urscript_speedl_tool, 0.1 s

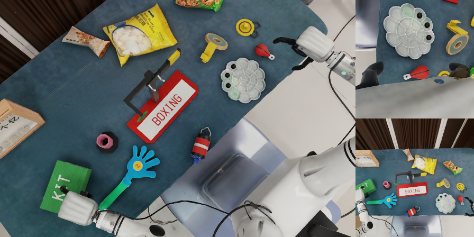R 365 901 387, -54 84 -3, -66 -40 64, 105, tips -2 71 141, -9 166 143, -18 69 92, -34 75 80, -51 77 69. L -332 1003 -60, -31 84 45, -81 -48 33, 74, tips 1 83 133, 16 147 147, 20 69 88, 37 74 78, 53 77 69. Camera 1052, 1 98 19, 100 -1 0

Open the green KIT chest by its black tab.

speedl(in_tool([0.000, 0.000, 0.000, 0.00, 0.00, 0.00]), a=5) # right
rq_move(0) # right
set_thumb([0.000, 0.000, 0.000]) # right
set_index([0.000, 0.000, 0.000]) # right
set_middle([0.000, 0.000, 0.000]) # right
set_ring([0.000, 0.000, 0.000]) # right
set_little([0.000, 0.000, 0.000]) # right
speedl(in_tool([-0.024, 0.063, -0.082, 0.01, 0.03, 0.01]), a=5) # left
rq_move(94) # left
set_thumb([0.000, 0.000, 0.000]) # left
set_index([0.000, 0.000, 0.000]) # left
set_middle([0.000, 0.000, 0.000]) # left
set_ring([0.000, 0.000, 0.000]) # left
set_little([0.000, 0.000, 0.000]) # left
